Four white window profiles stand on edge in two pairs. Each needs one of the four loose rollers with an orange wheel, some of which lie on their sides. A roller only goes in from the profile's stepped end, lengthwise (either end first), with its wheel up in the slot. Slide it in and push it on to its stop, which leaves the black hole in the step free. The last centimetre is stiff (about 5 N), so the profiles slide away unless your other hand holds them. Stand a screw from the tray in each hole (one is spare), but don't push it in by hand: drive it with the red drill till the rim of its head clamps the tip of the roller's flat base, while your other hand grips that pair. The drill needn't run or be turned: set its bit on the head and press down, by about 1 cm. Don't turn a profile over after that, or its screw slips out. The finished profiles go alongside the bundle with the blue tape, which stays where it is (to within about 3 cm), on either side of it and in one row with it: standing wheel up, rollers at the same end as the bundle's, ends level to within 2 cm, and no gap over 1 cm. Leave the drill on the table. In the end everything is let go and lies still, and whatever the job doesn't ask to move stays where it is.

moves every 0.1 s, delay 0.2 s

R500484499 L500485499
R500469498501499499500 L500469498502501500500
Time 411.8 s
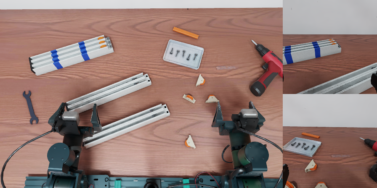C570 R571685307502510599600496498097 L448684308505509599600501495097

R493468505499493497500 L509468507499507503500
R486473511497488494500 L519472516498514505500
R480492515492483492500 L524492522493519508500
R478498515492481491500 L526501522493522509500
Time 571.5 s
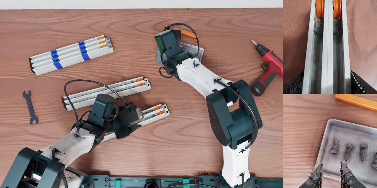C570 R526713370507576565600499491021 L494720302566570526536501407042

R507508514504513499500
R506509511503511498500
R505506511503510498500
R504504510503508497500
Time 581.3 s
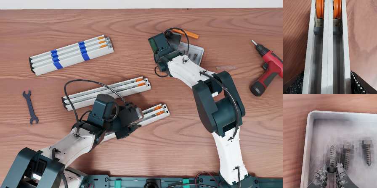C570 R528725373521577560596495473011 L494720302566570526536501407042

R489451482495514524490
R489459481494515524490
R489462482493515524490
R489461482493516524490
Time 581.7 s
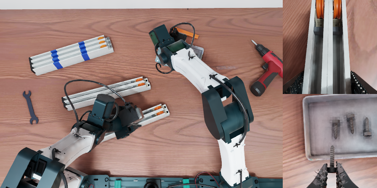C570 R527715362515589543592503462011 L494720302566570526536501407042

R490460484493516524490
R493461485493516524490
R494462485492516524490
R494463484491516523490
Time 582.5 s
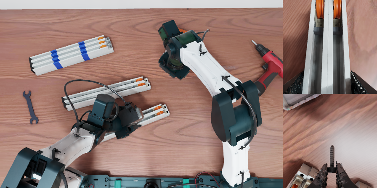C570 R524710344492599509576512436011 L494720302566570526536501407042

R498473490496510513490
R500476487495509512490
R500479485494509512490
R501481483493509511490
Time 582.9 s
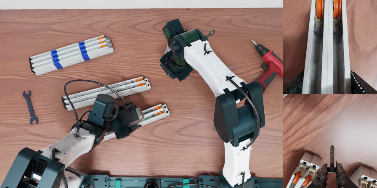C570 R523708340482598503569514429011 L494720302566570526536501407042

R500479478490511513490
R499477475488513516490
R498475472487515518490
R496474470486515519490
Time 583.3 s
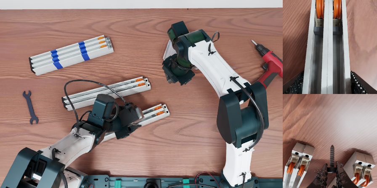C570 R523707333474596492562511422011 L494720302566570526536501407042

R494477467486515520490
R493481469486514519490
R494482477490512515490
R494487486494510512490
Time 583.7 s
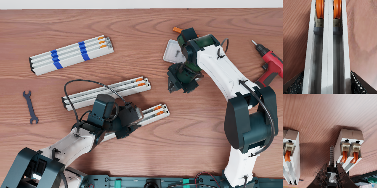C570 R522705323458589480550504414011 L494720302566570526536501407042

R495491490497508510490
R497494492497507508490
R499494494498506507490
R499492497500506506490
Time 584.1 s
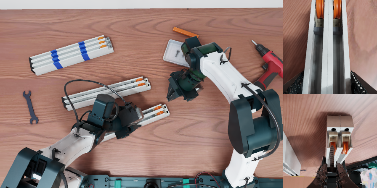C570 R521707316449582474544498410011 L494720302566570526536501407042

R500492500501505505490
R500492502502504504490
R501493504503503503490
R501494504503503503490
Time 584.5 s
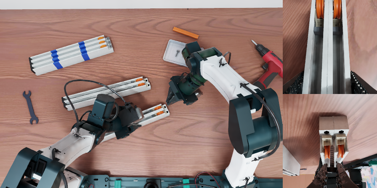C570 R520709314446580472541496409011 L494720302566570526536501407042

R502493503502503503490
R502492503502503503490
R502491503502503502490
R501491503502503502490
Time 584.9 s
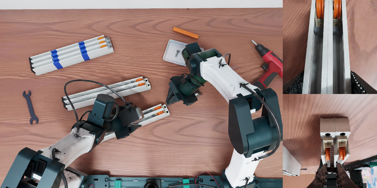C570 R520710314446579473541497409011 L494720302566570526536501407042

R501491503502503502490
R501491504502503502490
R501491503502503502490
R501491503502503502490
R501491503502503502490
R501491504502503502490
R501491503502503502490
R501491503502503502490
R501491503502503503490
R501490503502502503490
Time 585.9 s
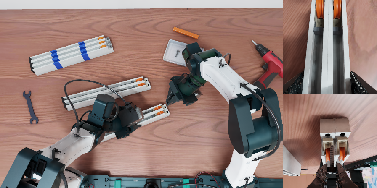C570 R520710314446579473541497409011 L494720302566570526536501407042

R501490503502502502490
R501490503503502502490
R501490503503502502490
R501490503503502502490
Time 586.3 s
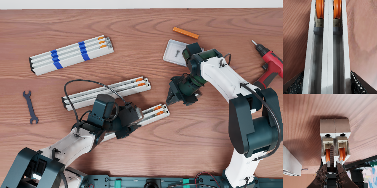C570 R520710314445579473540497408011 L494720302566570526536501407042

R501490503503502502490
R497492503505503505490
R494494503506504509490
R495494501504503508490
R497493500502503506490
R499494501502502503490
R500496501
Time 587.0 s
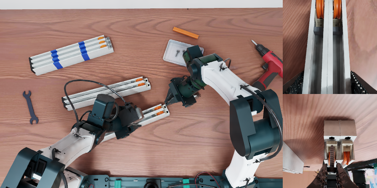C570 R519712314441577477539502408011 L494720302566570526536501407042

R500498501501501502490
R499499500500501501490
R499499500
hold
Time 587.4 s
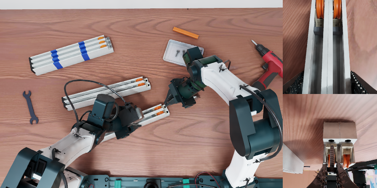C570 R519713314440577477539503408011 L494720302566570526536501407042

hold
hold
hold
R499498500
R499498501
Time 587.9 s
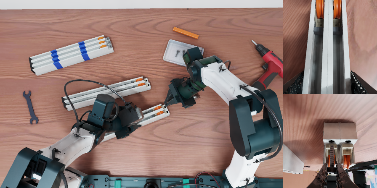C570 R519713314440577477538503408011 L494720302566570526536501407042

R500497501
R500498501
R500498501
R500498501
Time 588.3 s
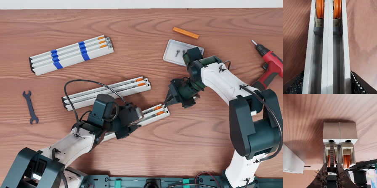C570 R519713314440576477538503408011 L494720302566570526536501407042

R500498501
R500498501
hold
R500501501
R500503501
R500505500
R500507499
R500507499
R501508499
R501508498
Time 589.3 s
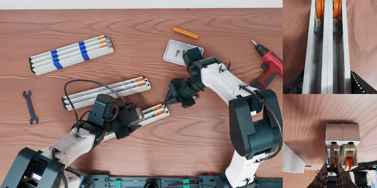C570 R518714315439576479538504408011 L494720302566570526536501407042

R501507497
R501506498
R501506498
R501506498
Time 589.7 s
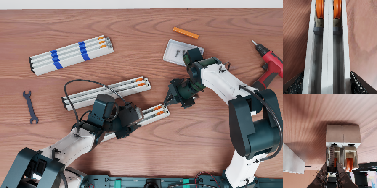C570 R518714315439576479538505407011 L494720302566570526536501407042

R501506498
R501505498
R500505498
R500505498
R501505498
R501505498
R500505498
R500505499
R501506498499499498490
R501507497498499497490
R501508498498499497490
R502509498498500497490
R502507499499500498490
R502505499
R501505499
R501506499
R501505499
R502506499
R502505500
R501505499
R501505499
R501505499
R502506499
R502506499
R502505500
R501505499
R501505499
R502506499
R503507499500499496490
R503508498500499496490
R503508499500500496490
R501506498500500498490
R500504498
R500504499
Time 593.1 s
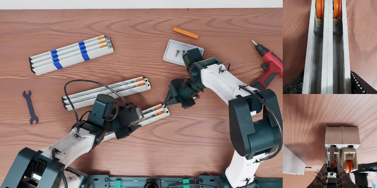C570 R519715315440577479537504407011 L494720302566570526536501407042

R501503499
R501504499
R500503499
R500503499
R500503499
R501504499
R501503499
R501503499
R501503499
R501503499
R501503499
R501503499
R501503499
R501503499
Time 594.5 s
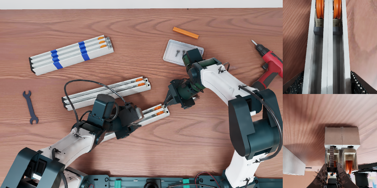C570 R518715314440577479537504407011 L494720302566570526536501407042

R501502500
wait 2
R501501500500499500514
R501501500500499500507
hold
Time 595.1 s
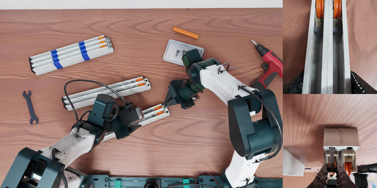C570 R518716314440578479537504407012 L494720302566570526536501407042

hold
hold
hold
hold
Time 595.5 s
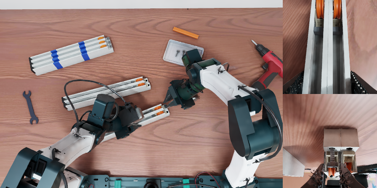C570 R519716314441578479537504407018 L494720302566570526536501407042

R502483506502500501500
R503465511505501502500
R507459522511498497500
R513457531518496493500
